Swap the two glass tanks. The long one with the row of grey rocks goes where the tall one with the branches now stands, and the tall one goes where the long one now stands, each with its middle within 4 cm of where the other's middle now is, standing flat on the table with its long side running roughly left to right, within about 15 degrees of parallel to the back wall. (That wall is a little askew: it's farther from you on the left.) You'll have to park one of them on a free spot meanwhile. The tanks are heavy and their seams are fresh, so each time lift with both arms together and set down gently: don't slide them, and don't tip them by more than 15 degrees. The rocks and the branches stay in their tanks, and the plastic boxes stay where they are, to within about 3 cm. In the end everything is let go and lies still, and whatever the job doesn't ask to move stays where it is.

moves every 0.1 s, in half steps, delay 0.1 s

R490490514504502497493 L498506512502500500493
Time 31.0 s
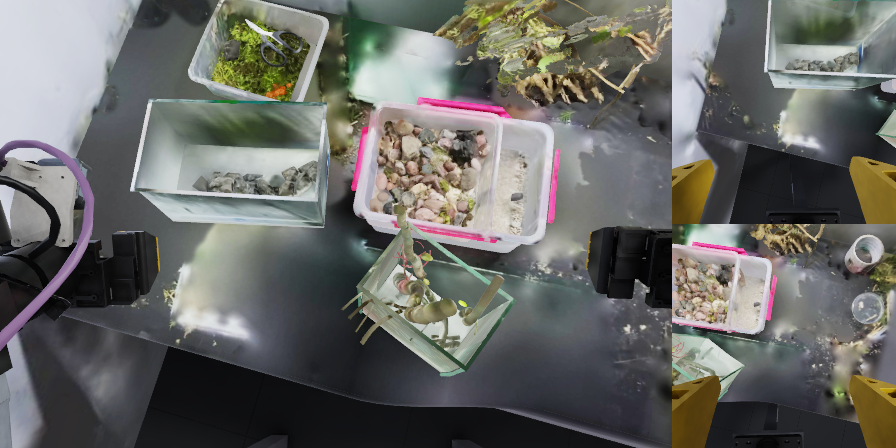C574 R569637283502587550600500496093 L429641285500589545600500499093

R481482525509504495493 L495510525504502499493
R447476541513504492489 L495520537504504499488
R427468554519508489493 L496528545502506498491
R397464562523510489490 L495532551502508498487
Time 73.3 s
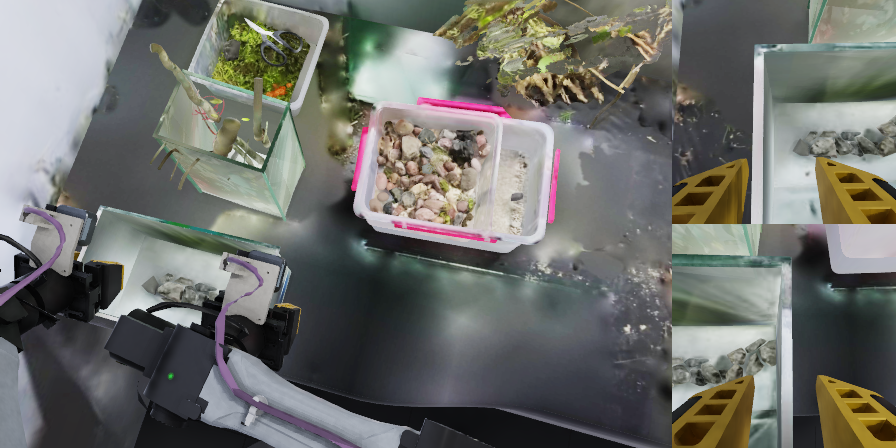C574 R468686276518583553596496473031 L409684291518583553597496474032

R490480503502498514478 L480512517501498510478
R492480501502498514489 L482514513499498508488
R494482501502498514500 L487514512499498506500
R494482501502498514500 L487514512499500506500
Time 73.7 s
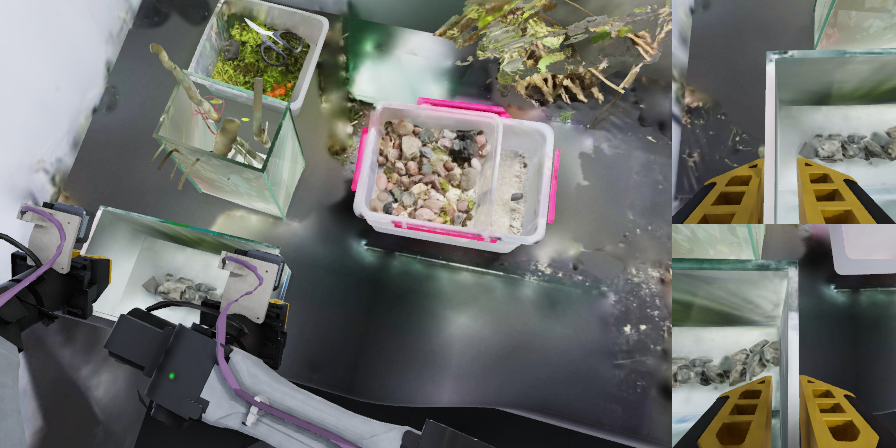C574 R467686276518583553596496474015 L409684291516583553597497475016

R494480501502498514500 L487514510499500506500
R494480501502498512485 L487512512499500506484
R496478501502498512485 L487510512499500506484
R498464502504498512495 L497498510500502500495
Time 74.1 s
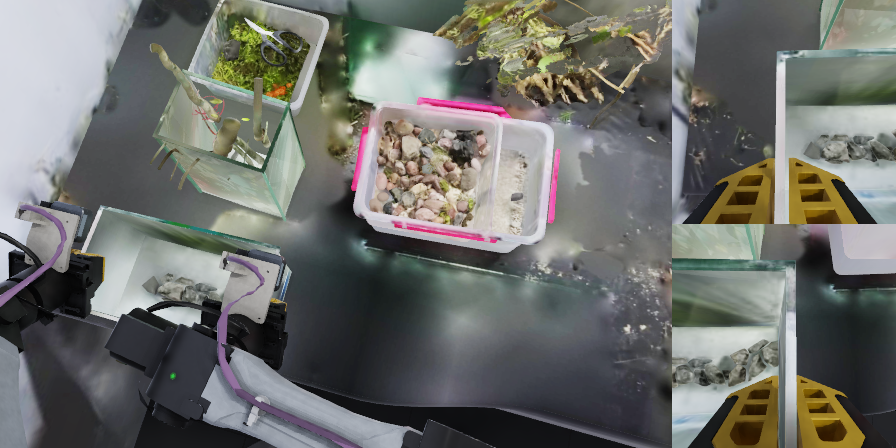C574 R468686277518583553596497472005 L407684292513583554597500475005

R502450500505496507495 L501486510
R504428501509496509495 L502462518506502499500
R507408505513496508495 L500438526514504502500
R511390509515498510495 L502414530519504504497
R514378510520498513495 L505394534525506507497
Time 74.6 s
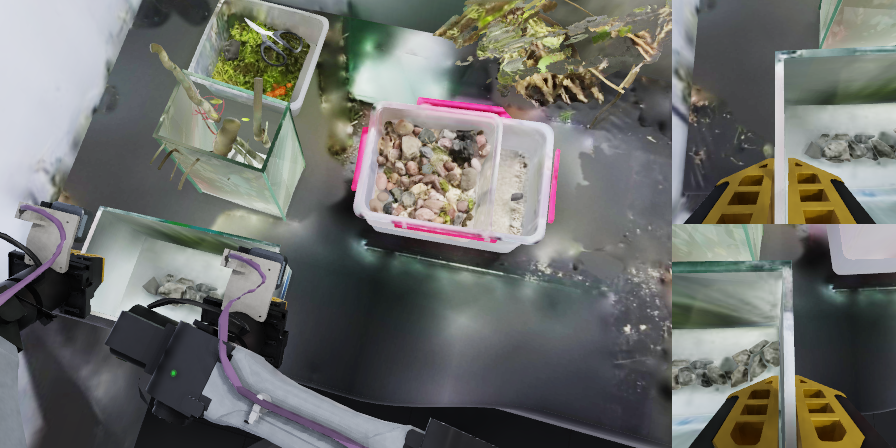C574 R468684276519584551596495473005 L408683291515584552597498475004

R518374514522498515495 L511384535529506508497
R524370513524498515495 L517376536532506510497
R536378511527498519496 L540384525529504508497
R546386512528498525496 L561394516527504506497
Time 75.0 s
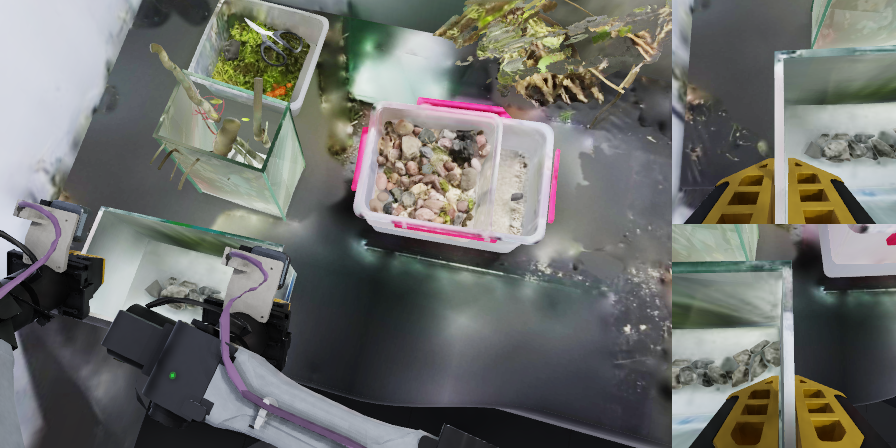C574 R471679275519584551596494473005 L411679290516584551597497475004

R571398504528498525496 L585398517531504508497
R589410498527498523496 L601406517535502507497
R602424496525498521496 L614412521539500505497
R605432498523498521496 L617410529543498506497
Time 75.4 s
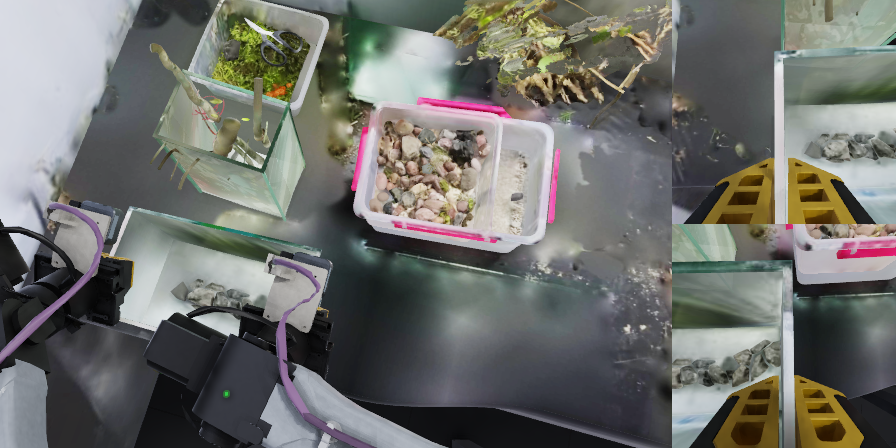C574 R487674271519584551596496471005 L427674287517584552596497473004

R603438504525496523496 L618408536545496504497
R600442509525496523496 L618406538547494502497
R599448513525496523496 L619408540546494498497
R597450515527496523496 L621410542546492494497
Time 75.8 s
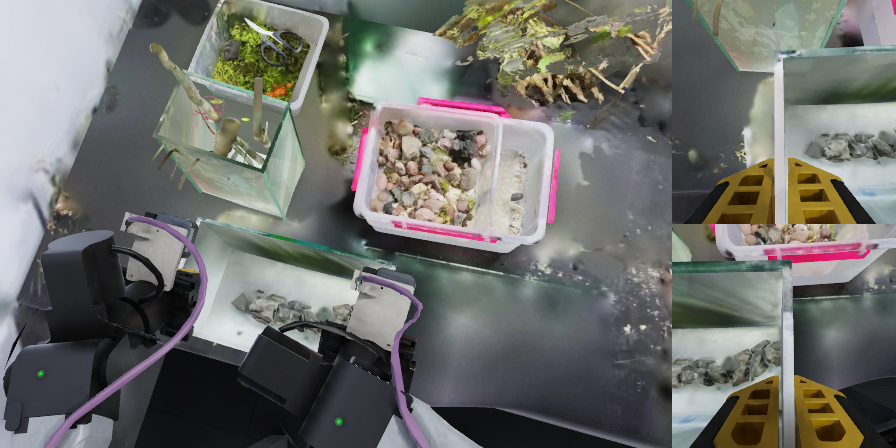C574 R509673267520583551596495471005 L449673283518584552596496473004

R593452520527496523496 L626408550545490492497
R594452524529496520496 L631406555545490488497
R589454530531496520496 L629408557545488486497
R585454535533498522496 L629408561545490486497
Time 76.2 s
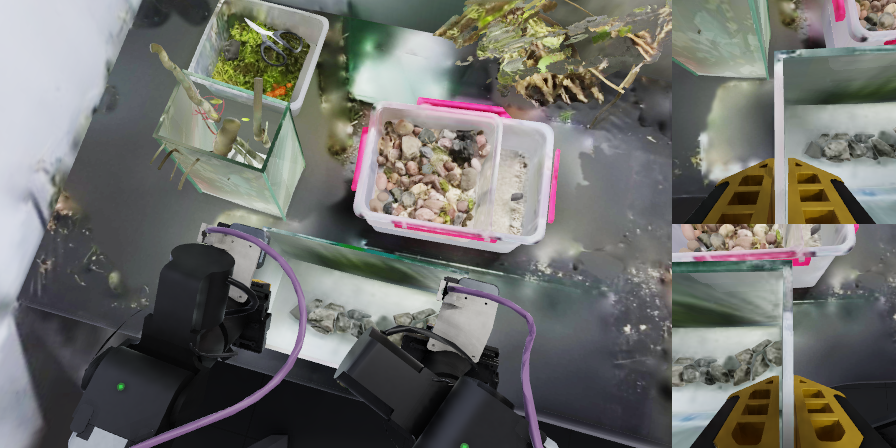C574 R529672264519584551596495472004 L469674280519584551596495473004

R570454541537498521496 L618408563545488486497
R557452547539498521496 L606406564546488486497
R534458554541496521496 L582420566545488486497
R516464558543496520496 L563434566543488488497
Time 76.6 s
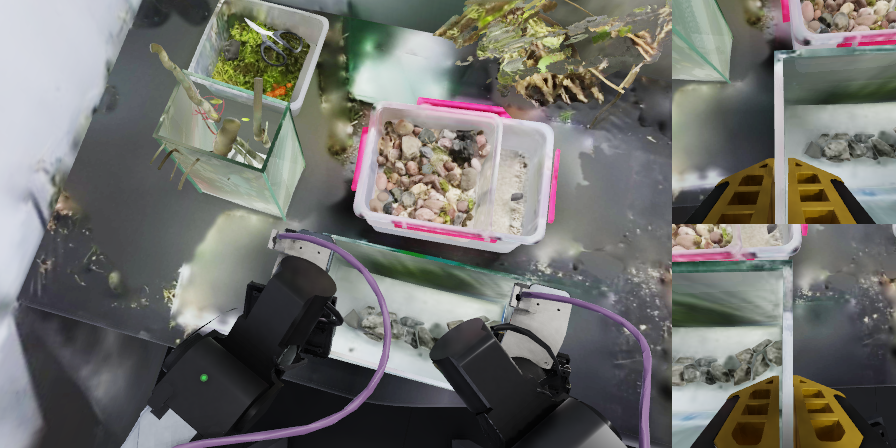C574 R545674263519585549596494472004 L485676279520584550596494473004

R498468559543498520496 L545442567543490488497
R490468560543498520496 L537448566541490488497
R486468558543498518496 L531452564541490488497
R483470557543500518496 L531456564541492488497
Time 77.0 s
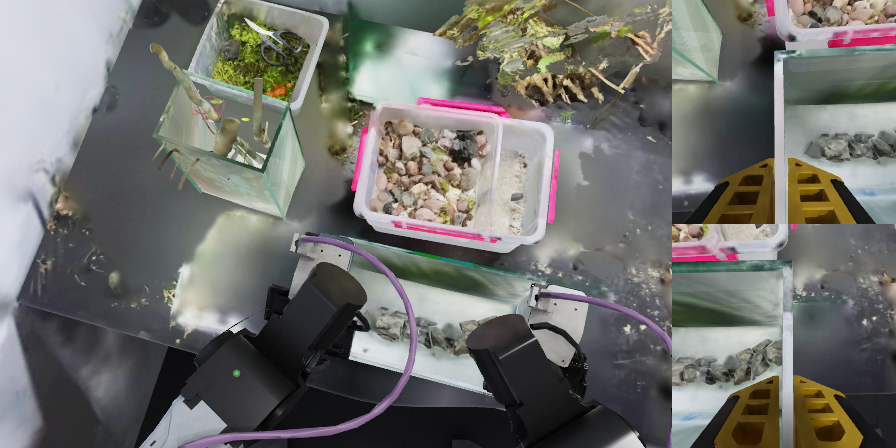C574 R548679263518585550596496473004 L487680279518585550596495474004

R481470553541500519496 L527458563539492489497
R481472551541500517496 L524460561537494489497
R480472545537500517496 L522464556533494493497
R481478539530500514496 L517476548528496496497
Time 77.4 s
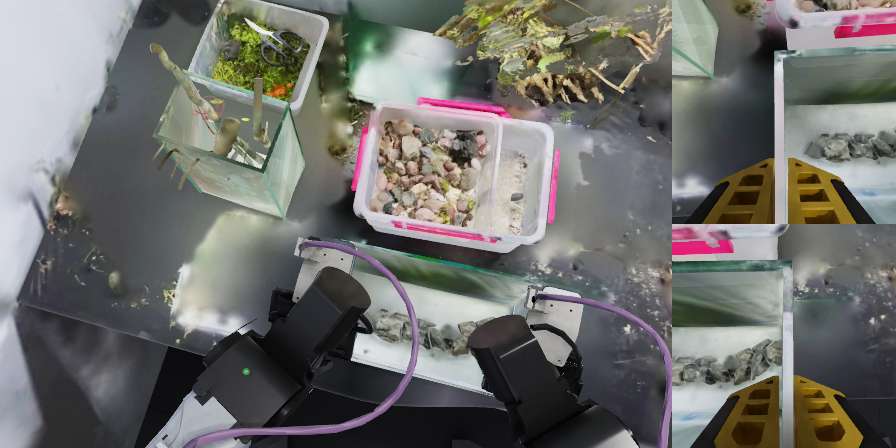C574 R548683264517585550596497474004 L487683279517584551597496474004

R484484528524498513496 L513488539522496497497
R485494520518498512496 L508502529514496500497
R486498514514496512508 L505510524510498503509
R487502510510496511500 L502516516507498505500
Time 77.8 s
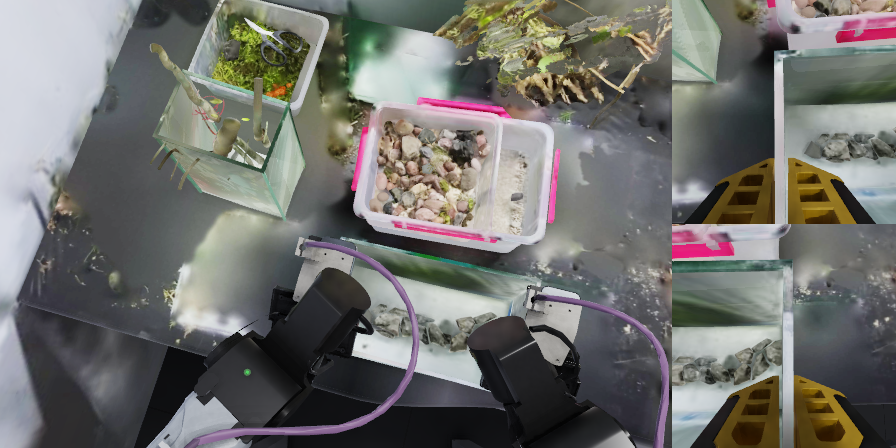C574 R547684264517584552596498473004 L487684280517583553596497474004

R487502506507496509514 L502518514505498505514
R487498506507494509511 L499518510503496506511
R487494506507494509520 L495514511503496508521
R487494506507494509513 L495508511503496506514
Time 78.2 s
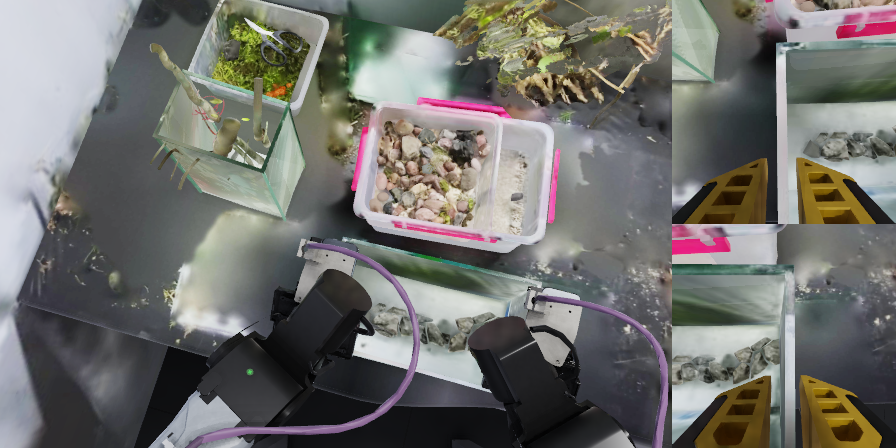C574 R548685264517584551596497473022 L487685280517584552596497473022

R487494506507496509512 L495506511503496508512
R487492506507496509505 L495506511503496508505
R490494503507498507500 L497502510503498506500
R492494503507500505500 L497500508501502506500
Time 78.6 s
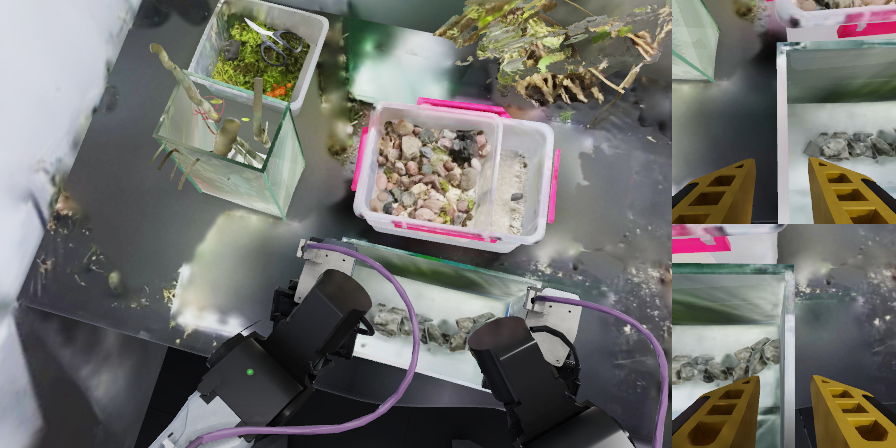C574 R548685264517584551596497473033 L487685280517584552596497474033

R492494503507500505500 L497500508
R493492505507500505500 L497500508503500506500
R491492507507500507500 L497500508503500506500
R489492510509500509500 L497500508503500506500
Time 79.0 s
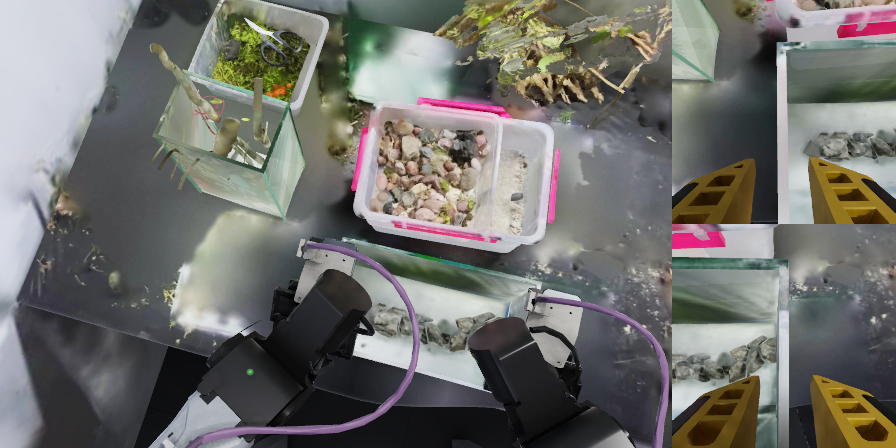C574 R549685263518585550596495473033 L487685280517584552596497474033

R489490510509500509500 L497500508503500506500
R489490510509498509500 L497500508503500506500
R489492510509498509500 L497500508503500506500
R487492510509498509500 L497500508503500506500
R487492510509498509500 L499500508
R487492510509498509500 L499500506
R487492510509498509500 L499498506
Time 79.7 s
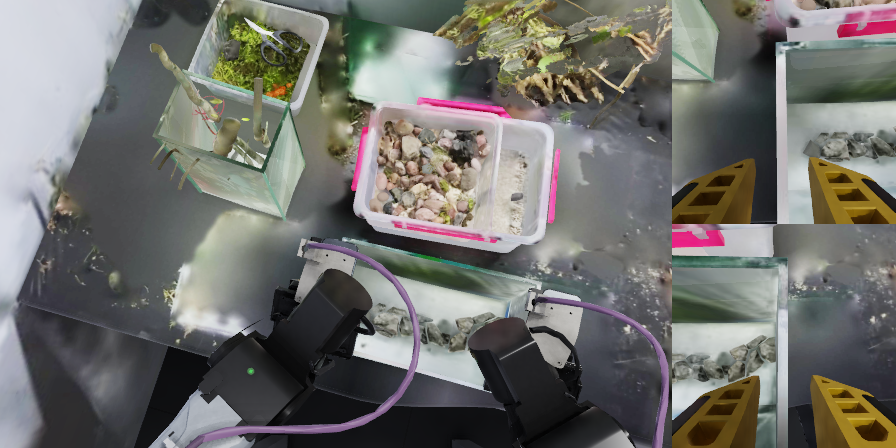C574 R549685263518585550596495473033 L488685280516584552596498473033

R487492510509498509500 L499498506
R487492510509498509500 L497496506
R490480501509500507500 L494486499
R493470493509502505500 L491476491501498506500
R494454483508502503500 L485458480503498506500
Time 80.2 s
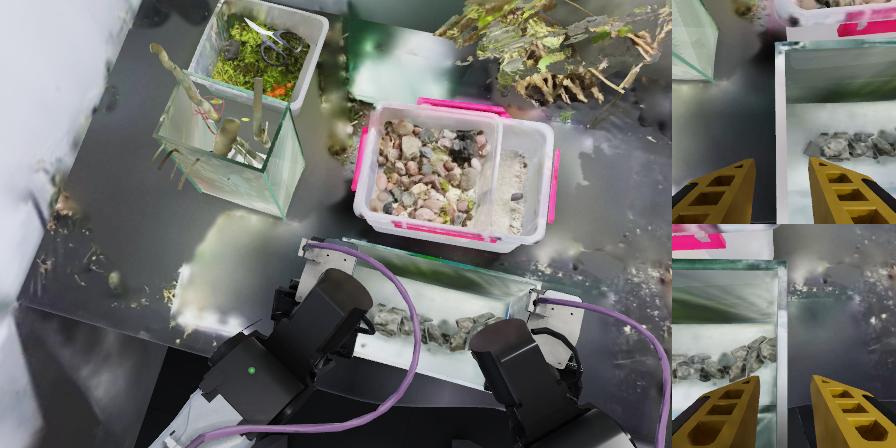C574 R548684263517584552596497473033 L487685280516584552596498473033

R494442473504502501500 L482438474505496505500
R496426456 L478416459506496503500
R498418444 L475396453508494501500
R499410432497506496500 L471382447508492499500
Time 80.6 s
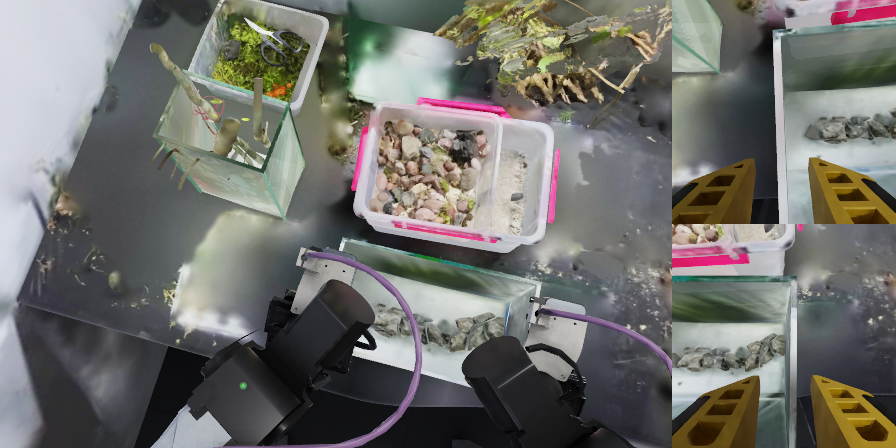C574 R544673259513583555597501476033 L486677273515586550596501471033

R504410427495510493500 L466380440508490499500
R515432435495512491500 L465404450506490499500
R526456450494514489500 L464430460504488501500
R528488468493514491500 L476464483502490502500
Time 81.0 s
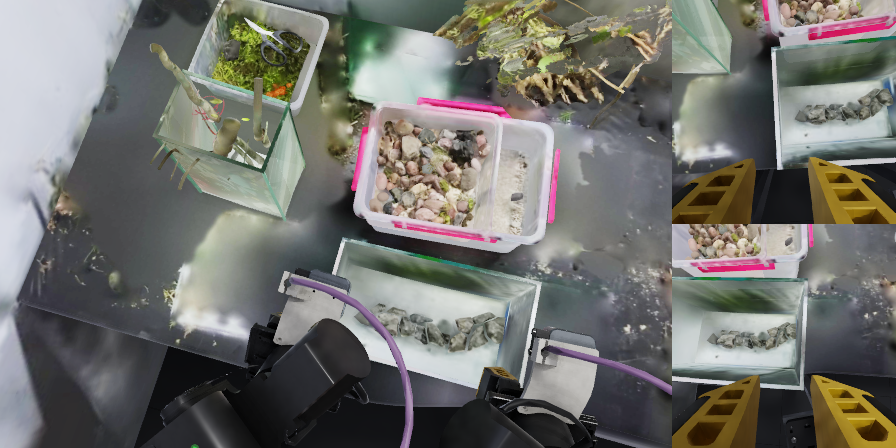C574 R540659251509582556597504478033 L484662265516585551595500470033

R518498483495510497500 L492482499504494499500
R513502492497506496500 L497486506506494497500
R509502495 L501484510507494495500
R509502495 L501484510507494495500
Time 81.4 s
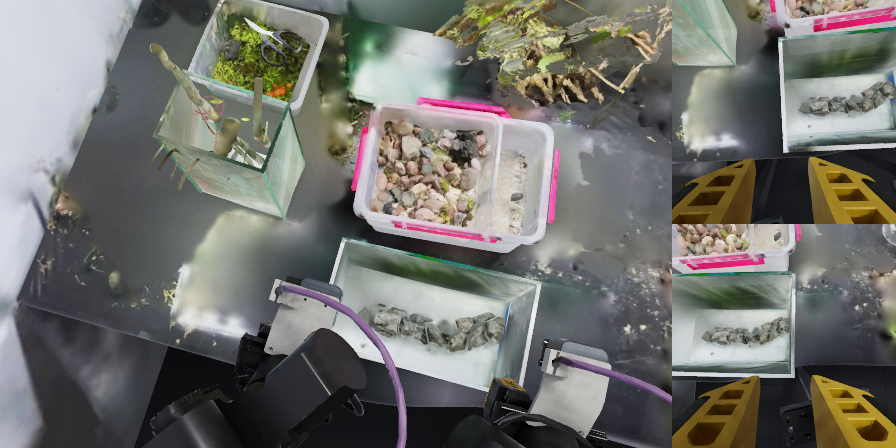C574 R542658249511583555597504475033 L483662264514586550596501471033

R509502495 L501484510507494495500
R509502495 L501484510507494495500
R509502495 L501484510507494495500
R508502497 L501484510507494495500
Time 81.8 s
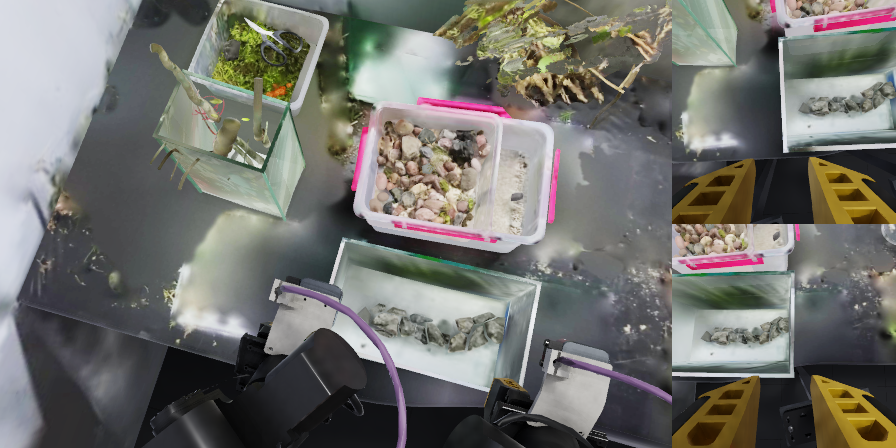C574 R542659249512583554597503474033 L483662264514586550596501471033

R506500497 L501484508507496495500
L503486508507498495500
L503486506505498495500
L503486506505498495500
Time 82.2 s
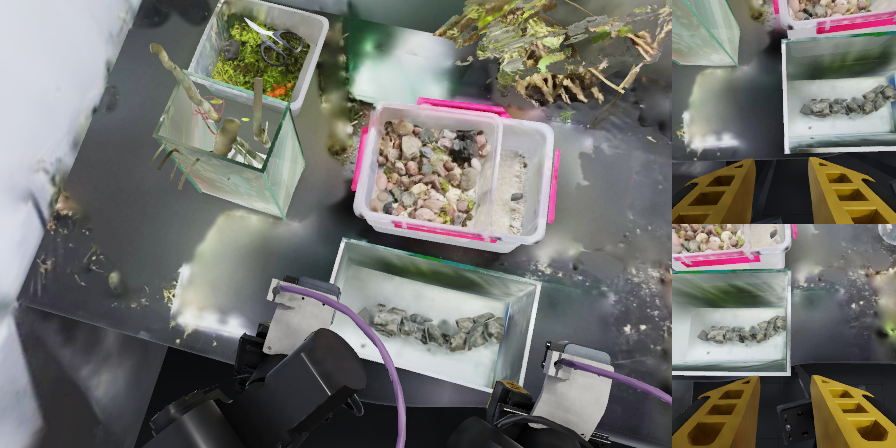C574 R542659248513583554597502474033 L482662264513585550596501473033

L503486506505498495500
L503486506505500495500
L503486506506500497500
L503488506506500497500
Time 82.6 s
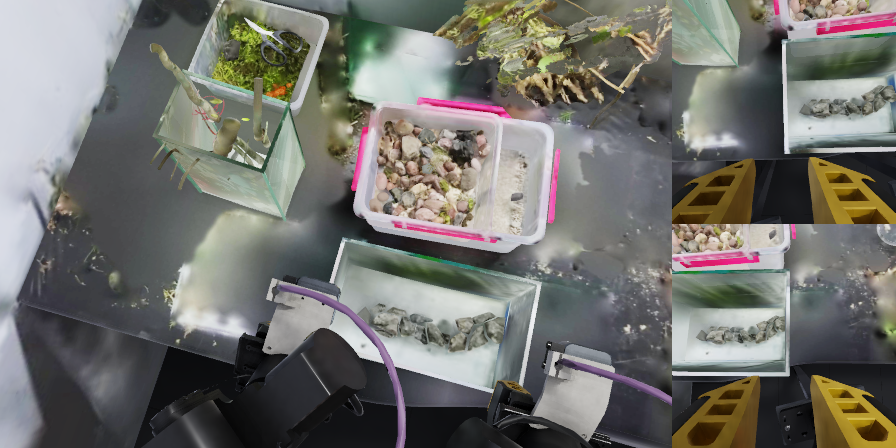C574 R543659248513583554596502474033 L482661264514585550596501473033

L503488506506500497500
L503490506506500497500
L503490504506500497500
L505490503
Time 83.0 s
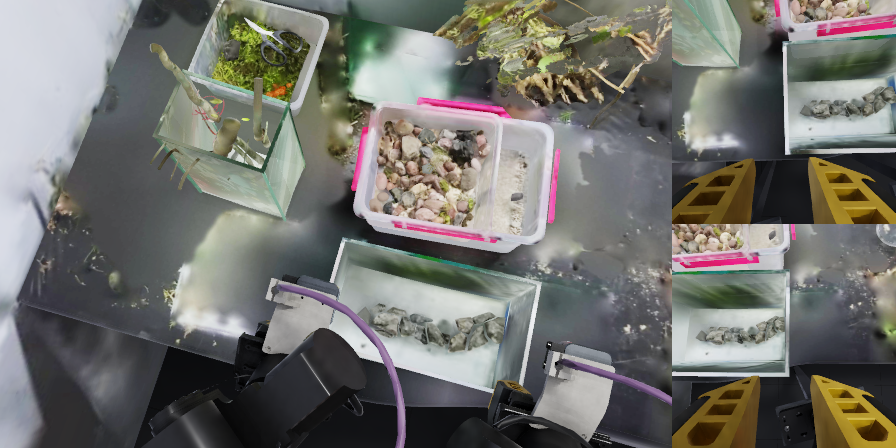C574 R543659248513583554597502474033 L482661264513585551596501473033

L505490503
L505490503
L503490504
L505490503
L505490503
L505490503
L505490503
L505492503
L505492503
L503494504
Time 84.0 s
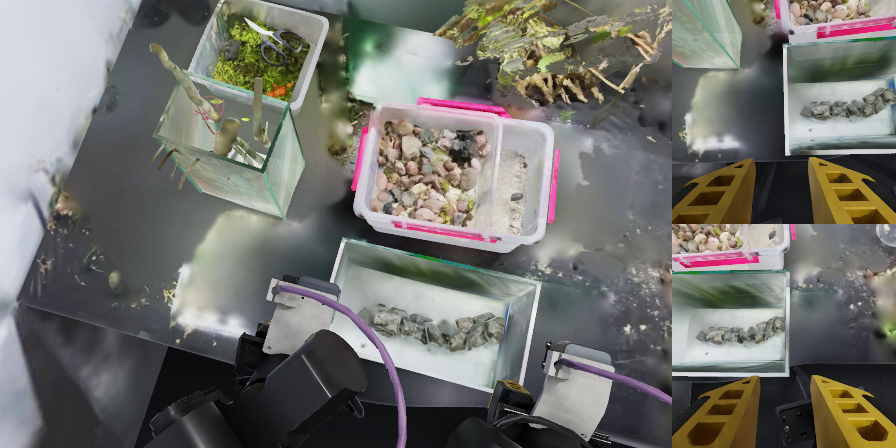C574 R543659248513583554597502474033 L483661264513584552596501473033

L502494502
L502494502
L500494502
L502494502
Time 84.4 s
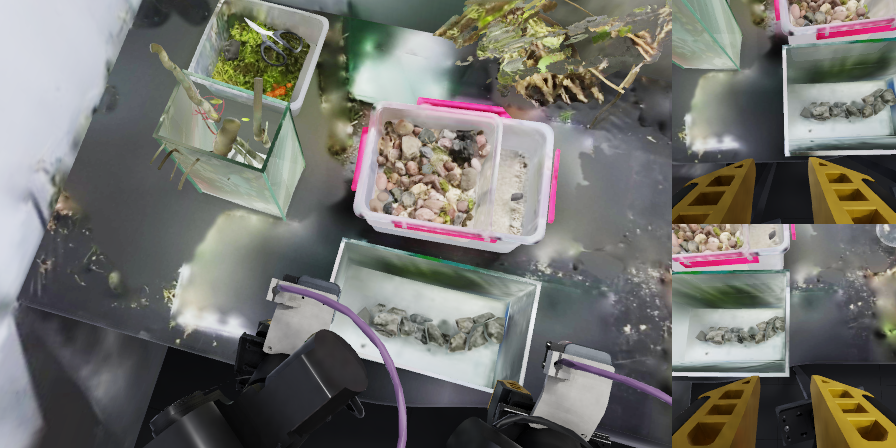C574 R543659248513583554597502474033 L483661265513584552596501473033

L502494502
L502494502
L502494502
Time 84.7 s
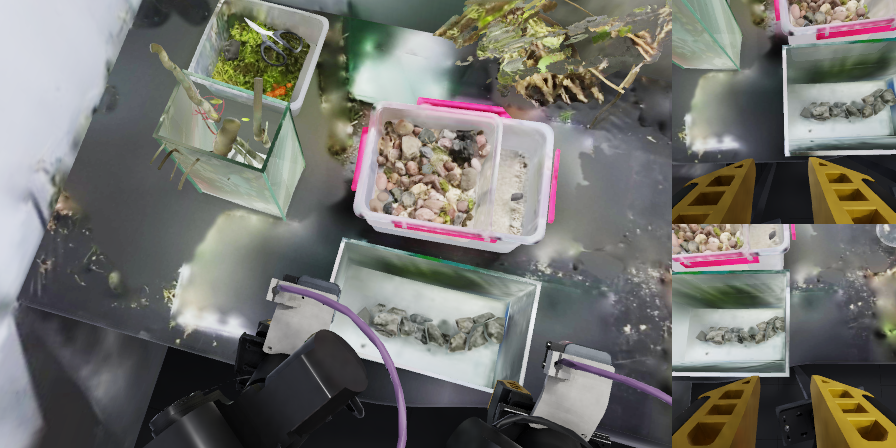C574 R543659248513583554597502474033 L483661265513584552596501473033

done
